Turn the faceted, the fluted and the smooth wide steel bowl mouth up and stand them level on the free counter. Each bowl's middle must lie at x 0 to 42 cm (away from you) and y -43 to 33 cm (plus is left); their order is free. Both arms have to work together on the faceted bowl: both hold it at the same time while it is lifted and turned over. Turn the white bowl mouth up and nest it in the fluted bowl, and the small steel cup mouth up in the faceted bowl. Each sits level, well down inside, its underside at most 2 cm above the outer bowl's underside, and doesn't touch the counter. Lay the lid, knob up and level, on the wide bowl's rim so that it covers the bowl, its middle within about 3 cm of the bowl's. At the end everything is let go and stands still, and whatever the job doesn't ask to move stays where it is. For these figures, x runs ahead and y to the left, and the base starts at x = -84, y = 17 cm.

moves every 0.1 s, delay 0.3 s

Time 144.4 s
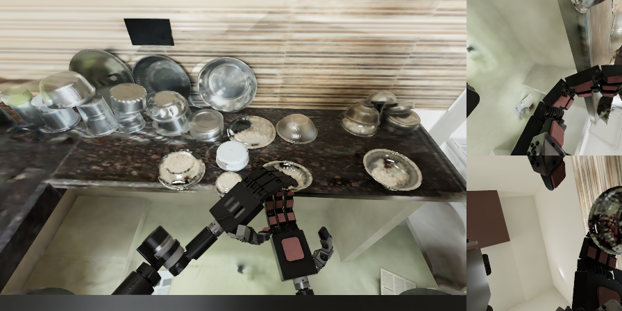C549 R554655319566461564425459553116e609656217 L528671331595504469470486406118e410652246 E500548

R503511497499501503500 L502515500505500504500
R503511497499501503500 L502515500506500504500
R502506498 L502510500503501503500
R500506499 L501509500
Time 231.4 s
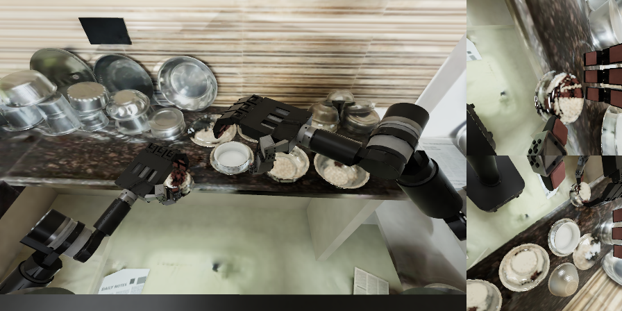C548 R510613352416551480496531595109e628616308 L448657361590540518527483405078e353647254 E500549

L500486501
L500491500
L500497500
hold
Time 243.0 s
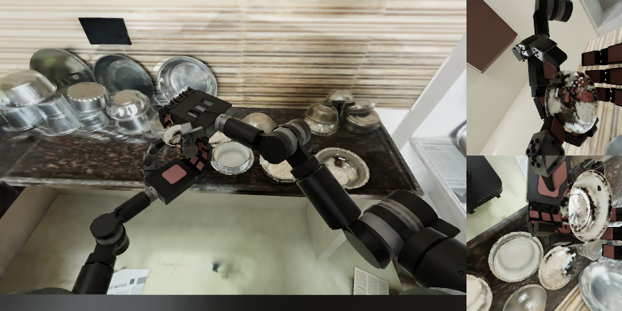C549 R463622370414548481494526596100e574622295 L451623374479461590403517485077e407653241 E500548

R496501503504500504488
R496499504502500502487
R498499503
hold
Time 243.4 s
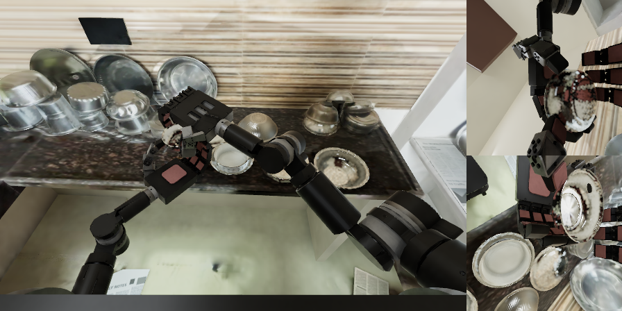C549 R460621372411542484492519598085e576625294 L451623374479461590403517485077e407653241 E500548

L500500499500500500516
L499500498500500500516
R500499500 L497501497500500500519
R500497500 L496502496500500500514
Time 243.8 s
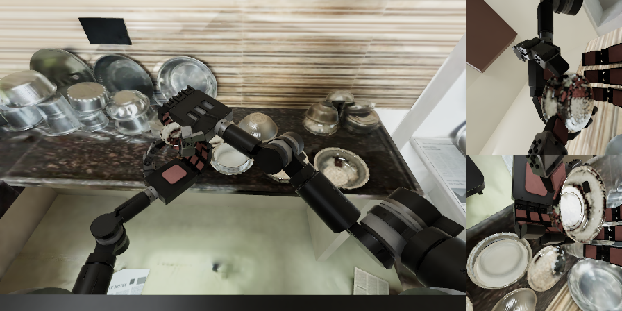C549 R459621372410541484491518598078e577624295 L451623374479461590403517485082e407653241 E500548

R500497500 L497502497500500500505
R500496500 L498503497500500500511
R500495500 L498504497500500500511
R500495500e496501496 L498504498
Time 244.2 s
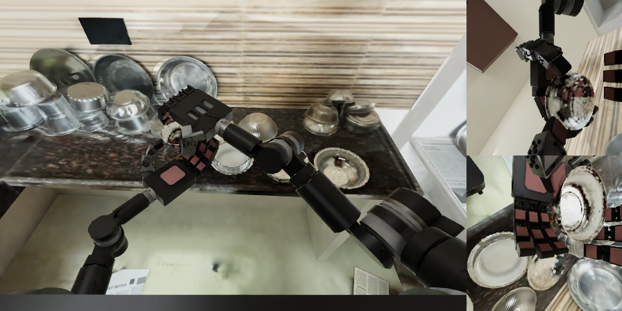C549 R459621373410541485492518598078e577624295 L450624373479461590403517485107e406653239 E500548

R500496499e496502496 L499504498
R499496499 L499503498
R500497500 L499503499
R500497500 L499503499
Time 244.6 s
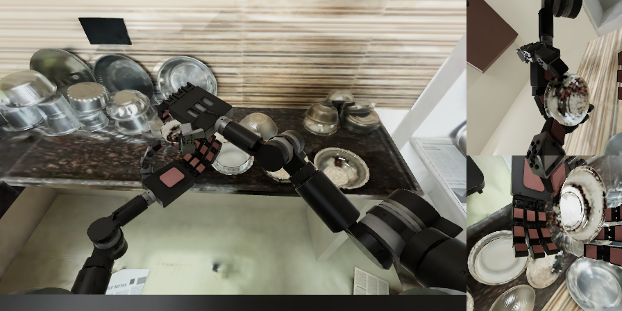C549 R460619373410541485492518598078e576624295 L449625372479461590403517485118e406653238 E500548

R500497500 L499502499
R499497500 L499502499
R499498500 L499502499
R500498500 L499502499
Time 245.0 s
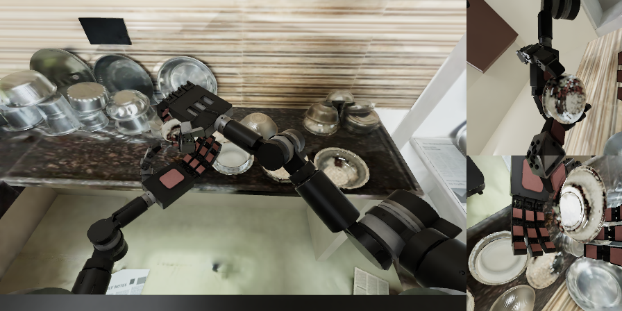C549 R460617373410541485492518598078e575624295 L449626371479461590403517485118e406653238 E500548

R500497500 L499502499
R500497499 L499502499
R500497499 L499502499
R500498500 L499502499
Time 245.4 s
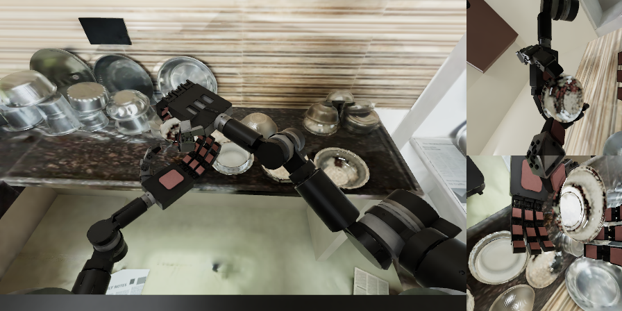C549 R459617373410541485492518598078e575623295 L448626371479461590403517485118e406653237 E500548

R500498500 L499502498
R500497500 L499502498
R500497500 L499502499
hold
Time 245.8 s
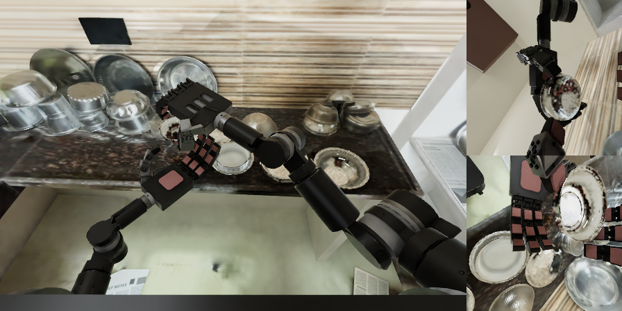C549 R459616373410541485492518598078e574623295 L448627370479461590403517485118e406653237 E500548

hold
hold
hold
R520500509500502499500e511503503
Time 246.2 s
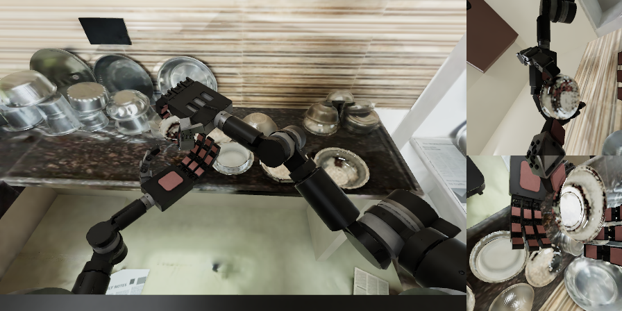C549 R459615373410541485492518598078e576623295 L448628370479461590403517485118e405653237 E500548

R567501531500509495500e533509508
R608502547499517491500e549512510
R596501539499516493500e541509506
R545500518500507497500e518504502
R509500504
hold
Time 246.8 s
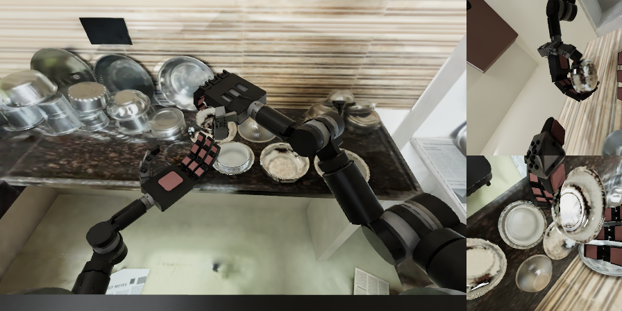C549 R489615385412548498508520598078e587626297 L448628370479461590403517485118e405653237 E500548

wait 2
R505506499499502498500e502503498
R521522496498505494500e511508495
R541540493497509490500e523515492
R559551492495514488500e531519488
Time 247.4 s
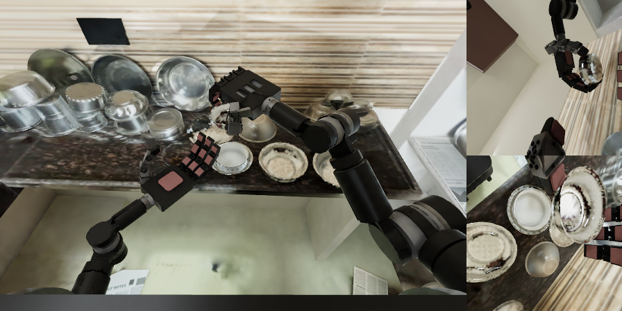C549 R496615388413550501513520597078e592628297 L448628370479461590403517485118e405653236 E500548

R571552490495518488500e535520485
R575546487497520490500e537520482
R570536486499519492500e535517482
R557525487501516495500e528513484
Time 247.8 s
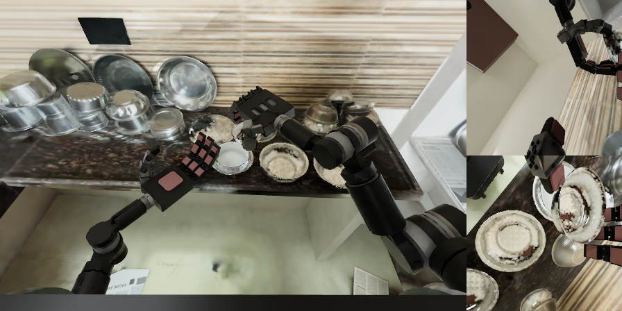C549 R516633384422562511532523592078e601633294 L448628370479461590403517485118e405653237 E500548

R535513492501510497500e517508490
R513505497500503499500e506503496
R502501499
hold
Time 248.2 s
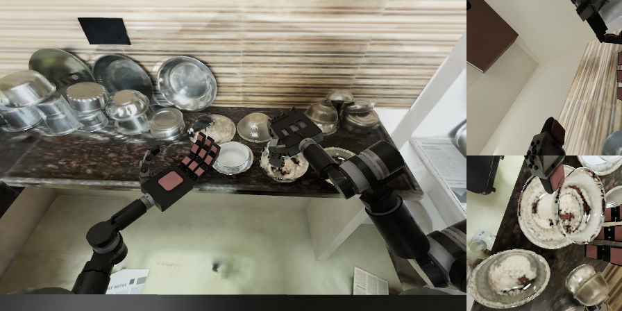C549 R542646379434569529556520580078e613639287 L448628370479461590403517485118e405653237 E500549

hold
hold
L491501492e496501490
L468502470499498499500e487502466
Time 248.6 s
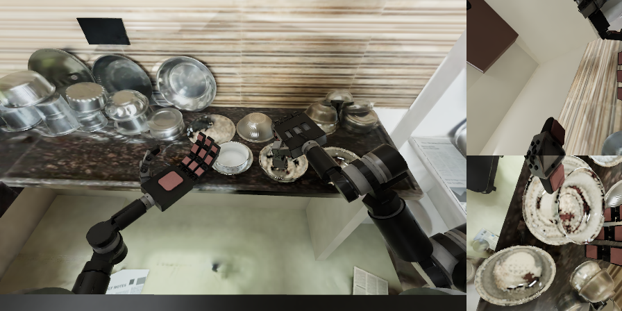C549 R544647378434569530557520579078e615640286 L448628370479461590403517485118e405653235 E500549

L446501443499496499500e476500438
L442495423e468493422
L451486417500501501500e467484420
L467481427500503501500e471480433
L483486453e481484457
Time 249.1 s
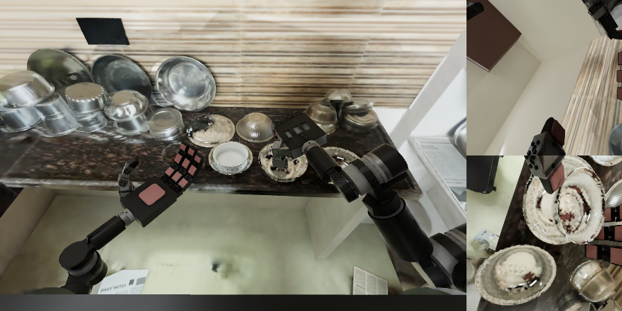C549 R544647378434569530557520579078e615640286 L432626353476462589403519482118e399653219 E500549

L495495482e493493483
L500500497
hold
hold
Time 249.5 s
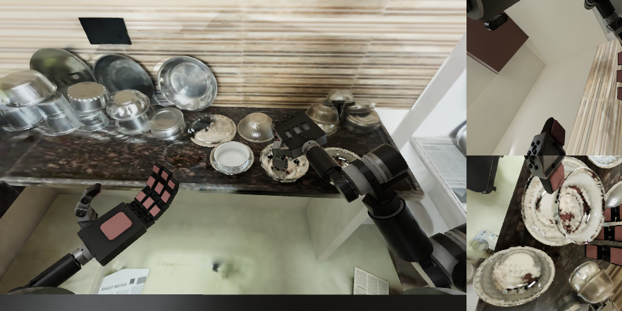C549 R544647378434569530557520579078e615640286 L420620328478461590403518484118e388647195 E500549

hold
R501506499
R501512499
R501513498
R501513498
R501514498
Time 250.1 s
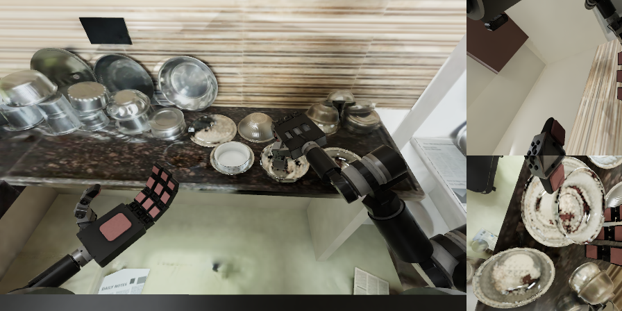C549 R544648378434569530557520579078e615641285 L420620328479461590403518485118e388646195 E500549

R501514498500501499500
R500514498
R499514498
R501513498
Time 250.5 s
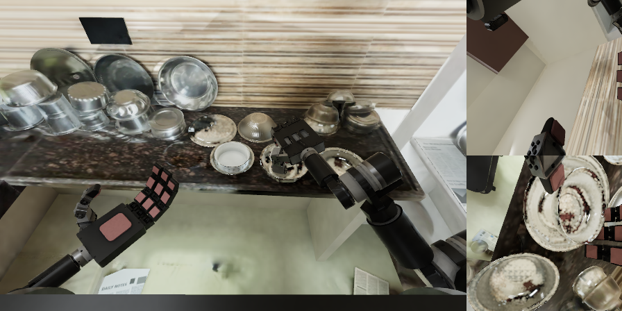C549 R544654378435569530558520579078e616643282 L420620328479461590403518485118e388646195 E500549

R501508498500500500507
R501503498500500500507
R501500499500500500508
R500500499500500500506
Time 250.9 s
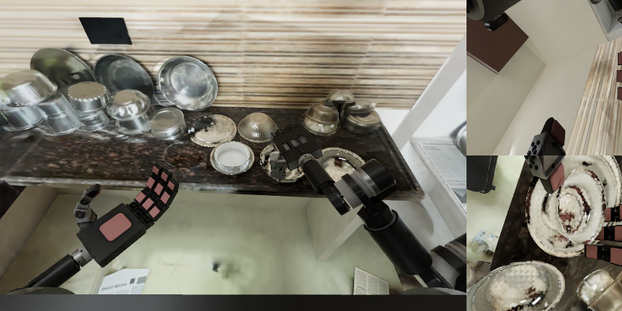C549 R544659377435569531558520579081e616644280 L420620328479461590403518485118e388646195 E500549

R500494499
R501489498
R500486499
R500485500
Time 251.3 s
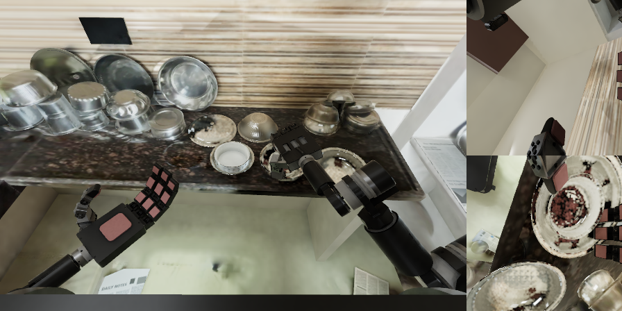C549 R544659376435570531558520579091e616644279 L420620328479461590403518485118e388646195 E500549

R500485500
R500486500
R499488500
R499487500500500500476
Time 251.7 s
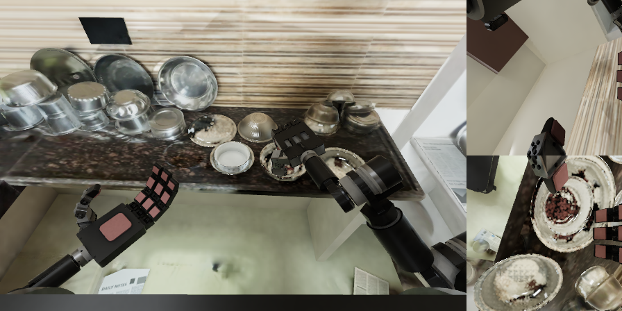C549 R545653376435570531558520579090e615643282 L420620328479461590403518485118e388646195 E500549

R500486500500500500476
R500485501
R500490500
R500490500500500500480
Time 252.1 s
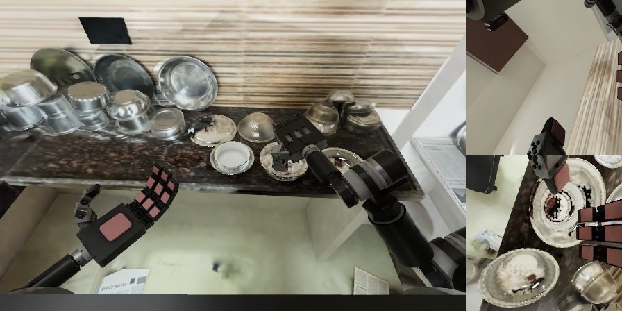C549 R545648376435570530558520579065e614641284 L420620328479461590403518485118e388646195 E500549

R500487500500500500480
R499488500
R500494500
hold
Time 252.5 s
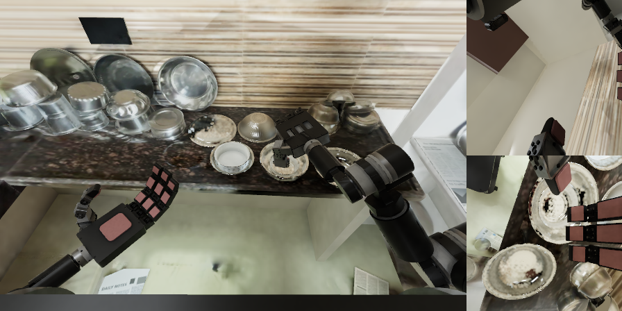C549 R545643376435570530558520579045e614640287 L420620328479461590403518485118e388646195 E500549

hold
hold
hold
R493499503501497499500e498498502
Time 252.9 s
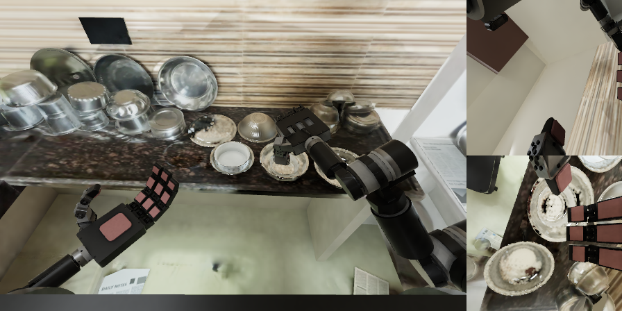C549 R544640376435570530558520579046e613638288 L420620328479461590403518485118e388646195 E500549

R475495512502490498500e494493510
R455488521504483497500e490486518
R445481525507480498500e487481522
R446477525508482500500e487480522
R456478522507486501500e488482519
R473484514504492501500e492488512
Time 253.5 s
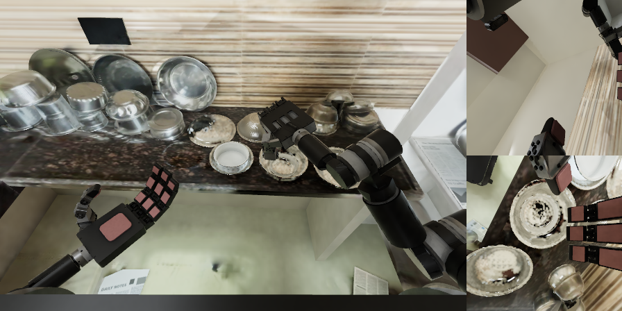C549 R531636383433571522543513589046e610635293 L420620328479461590403518485118e388646195 E500549

R490493505501497501500e496495505
R498499501
hold
hold
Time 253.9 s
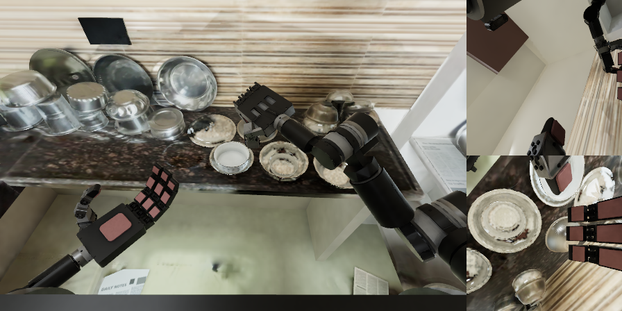C549 R515629390429568515527506596046e606629300 L420620328479461590403518484118e388646195 E500549

hold
R495502501e497500500
R481508503501497500500e492498502
R465516505501493501500e487496503
R456523507502492501500e481494504
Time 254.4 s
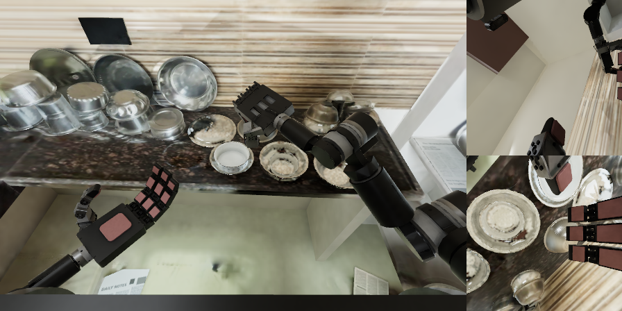C549 R515629390429568515526506596046e606628300 L420620328479461590403518485118e388646195 E500549

R452526509503493501500e477492504
R454527509503493501500e476491504
R461524509504494501500e477491504
R470520510504496501500e480492503
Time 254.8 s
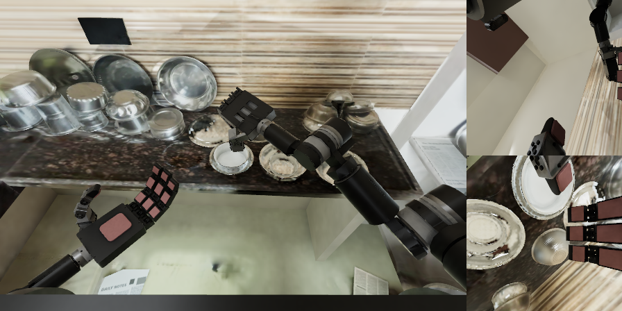C549 R500636393426567511517503598046e600627301 L420620328479461590403518485118e388646195 E500548

R480515509504498501500e484494502
R489509505e490496501
R496503502e496499500
hold
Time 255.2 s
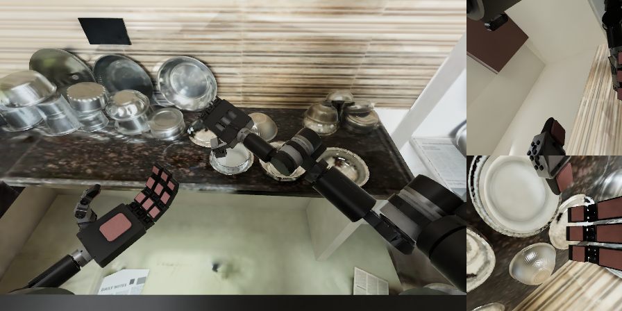C549 R485645398424565509510498600046e591623302 L420620328479461590403518484118e388646195 E500548

hold
hold
hold
B504501500
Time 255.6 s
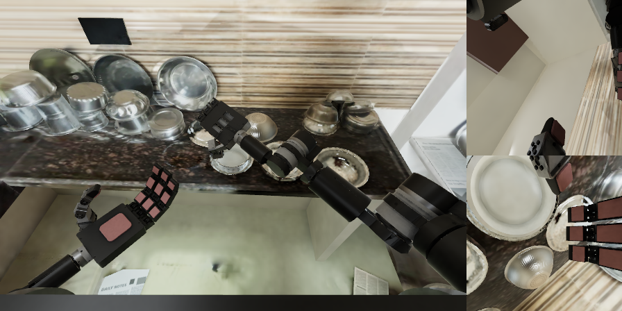C549 R483647399424564510509496599046e589622303 L420620328479461590403518484118e388646195 E500548

B509502500
B514503500
B518504500
B520505500
B521506500
B521506500
B521506500
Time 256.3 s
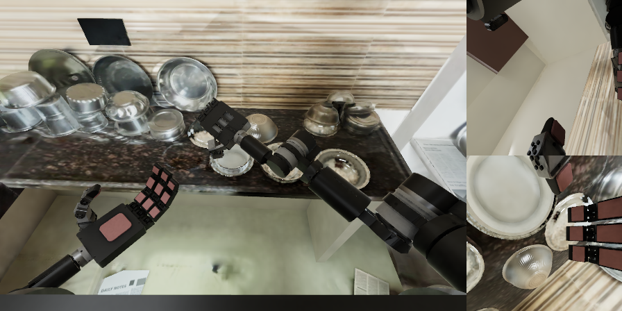C548 R481648400424564509509496600046e587624304 L418622329479461590403518484118e386648196 E500548

B521506500
B521506500
B521506500
B521506500
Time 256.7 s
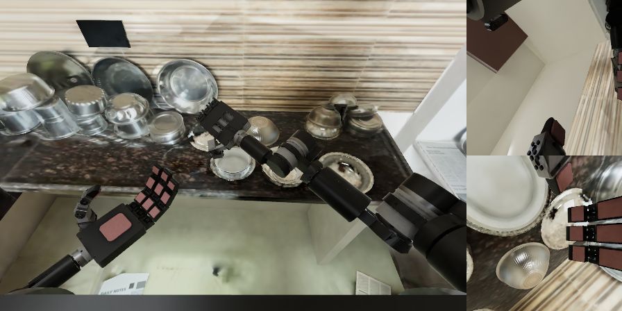C548 R484646400424564508508496600046e592621306 L423619328477461589403518483118e393645194 E500548

B521506500
B521507500
B521507500
B521507500
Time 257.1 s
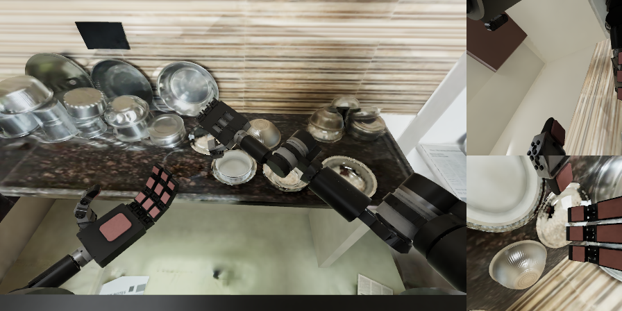C548 R486646402424564510511496599046e591621304 L422619332480461590403518486118e389645199 E500548

B522506500
B522506500
B522506500
B521506500
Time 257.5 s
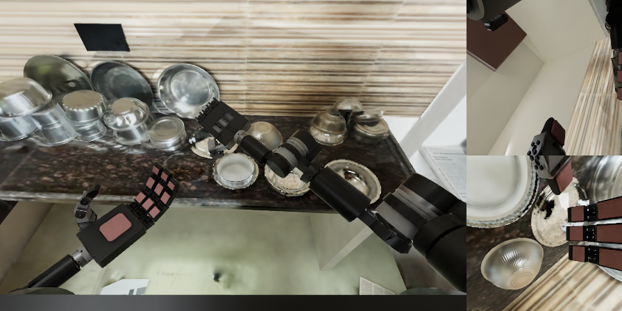C548 R485647400424564510509496599046e591623304 L422620330479461590403518485118e390647196 E500548

B521506500
B521506500
B521506500
B521506500
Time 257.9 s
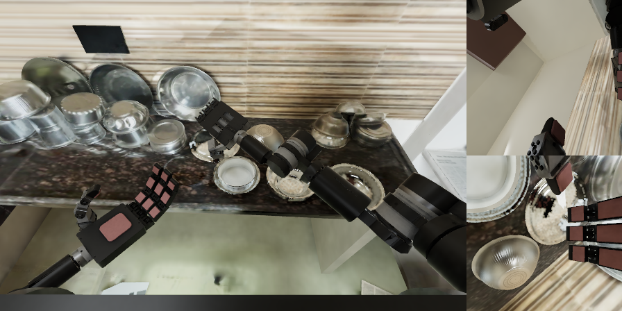C548 R484648401424564510509496599046e590624305 L421621330479461590403518485118e389648197 E500548

B521506500
B521506500
B521506500
B521506500
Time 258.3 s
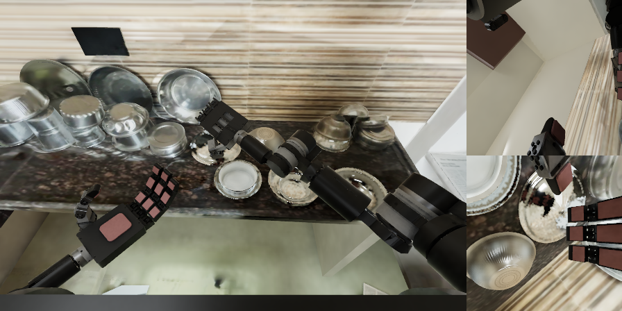C548 R486646399424564510511496599046e591622302 L422620329480461590403518486118e388646197 E500548

B521507500
B521507500
B521507500
B521506500
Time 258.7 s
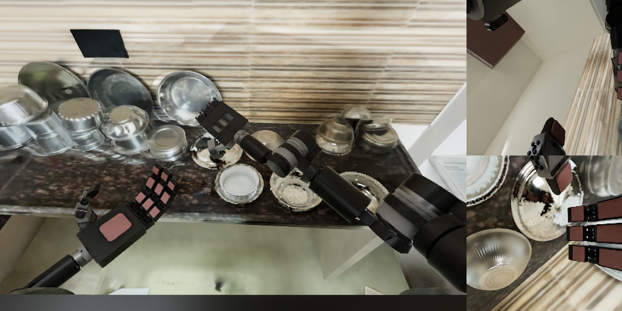C548 R486644404424564509508496600046e593620309 L424618332478461590403518484118e393644199 E500548

B521506500
B521506500
B521506500
B522506500
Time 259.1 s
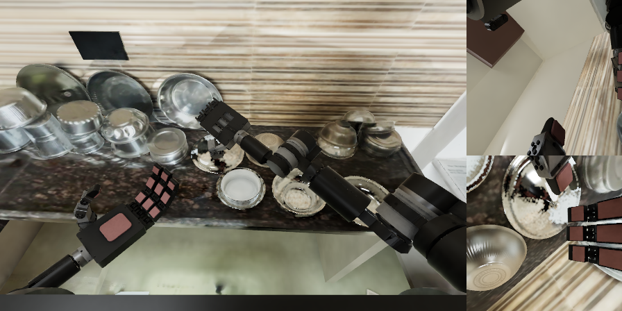C549 R485644401424564511511496599046e590619304 L422617331480461590403518486118e388643199 E500548

B517505500
B512504500
B507503500
hold
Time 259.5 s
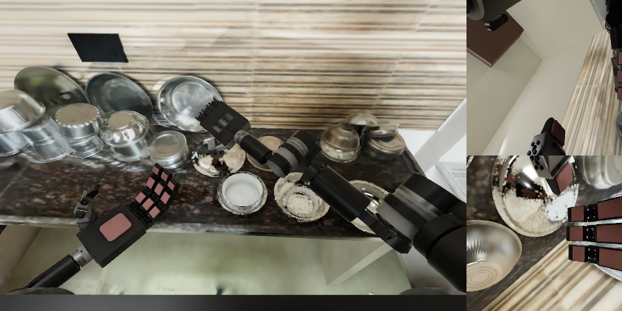C548 R479646402424564509509496600046e585622305 L416620331478461590403518484118e385646197 E500548

hold
hold
hold
R499506501
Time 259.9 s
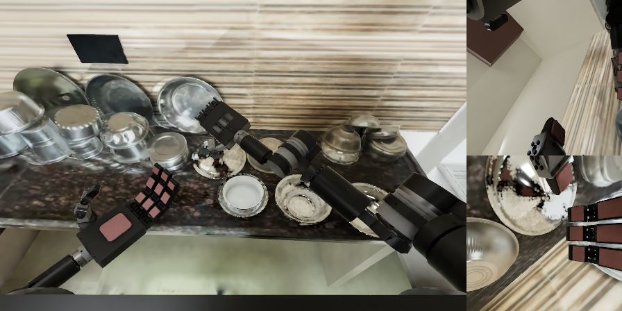C548 R484646397424564509509496600046e590621301 L421619327478461590403518484118e390645193 E500548

R498512502501500500500
R497514503
R497514503
R497513503
R497514502500499499500
R497513502
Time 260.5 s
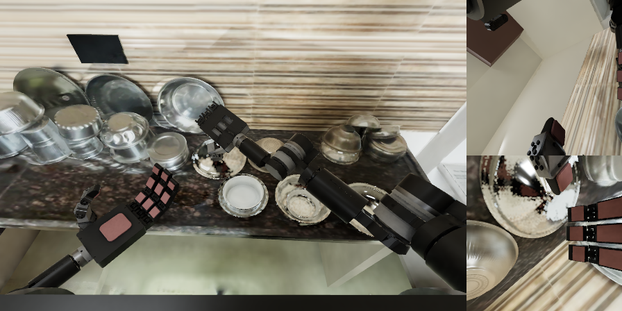C548 R483650399424564510509496599046e588621301 L421619327478461590403518484118e390645193 E500548

R499513502
R500514500
R500509500
R500506500500500500496
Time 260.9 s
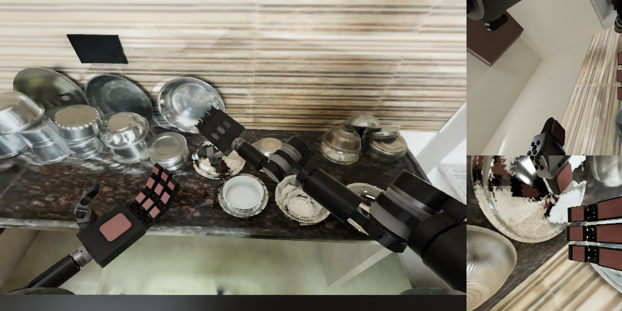C548 R482656400424565509508495600046e586620301 L421619327478461590403518484118e390645193 E500548

R500507500
R500506500500500500495
R500504500500500500494
R500503500500500500494
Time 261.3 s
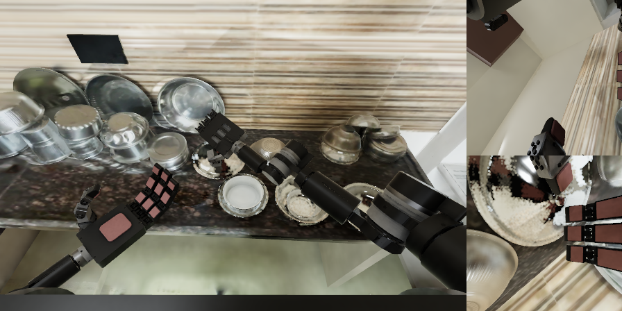C548 R482659400424565509508495600041e585620301 L421619327478461590403518484118e390645193 E500548

R500503501500500500493
R500502501500500500489
R500501501500500499488
R500501501500500500493
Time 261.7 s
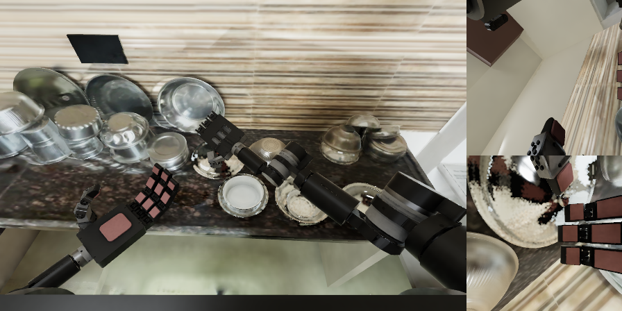C548 R482661400424564509508495600028e584620300 L421619327478461590403518484118e390645193 E500548

R500500500500500500491e498503496
R500501500500500500505
R501500501
R500500499499500501505
